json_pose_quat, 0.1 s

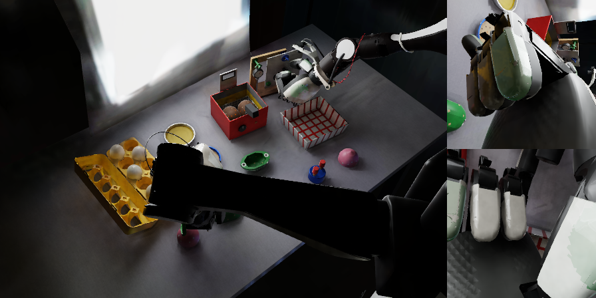R 575 -207 83, 71 -44 -55, 10 -71 70, 39, tips 36 103 79, 40 39 84, 23 72 13, 39 70 1, 56 70 -11. L 397 265 84, 26 21 -94, 62 -79 -1, 61, tips 22 -117 78, 20 -29 82, 15 -74 14, 32 -74 2, 48 -75 -9. Camera -154 505 959, 52 -34 -78, -55 -84 0
{"right": {"position": [0.575, -0.207, 0.083], "rotation": [0.332, 0.860, 0.191, 0.336], "gripper": 0.039, "thumb": [0.036, 0.103, 0.079], "index": [0.040, 0.039, 0.084], "middle": [0.023, 0.072, 0.013], "ring": [0.039, 0.070, 0.001], "little": [0.056, 0.070, -0.011]}, "left": {"position": [0.397, 0.265, 0.084], "rotation": [0.059, -0.931, -0.322, -0.162], "gripper": 0.061, "thumb": [0.022, -0.117, 0.078], "index": [0.020, -0.029, 0.082], "middle": [0.015, -0.074, 0.014], "ring": [0.032, -0.074, 0.002], "little": [0.048, -0.075, -0.009]}}

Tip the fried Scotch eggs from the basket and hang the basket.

{"right": {"position": [0.572, -0.205, 0.083], "rotation": [0.329, 0.861, 0.192, 0.337], "gripper": 0.046}, "left": {"gripper": 0.058}}
